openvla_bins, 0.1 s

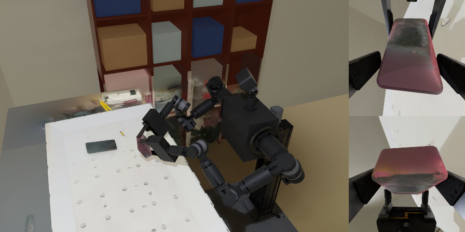R -163 129 1639, -55 74 -39, 50 66 55, 73. L -143 160 1579, -74 -1 67, 50 66 56, 86. Base. Head -17 40. Camera 1241, 0 -83 -56

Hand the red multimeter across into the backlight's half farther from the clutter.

128 128 128 128 128 128 95 126 125 133 128 129 129 255 128 128 128 128 128
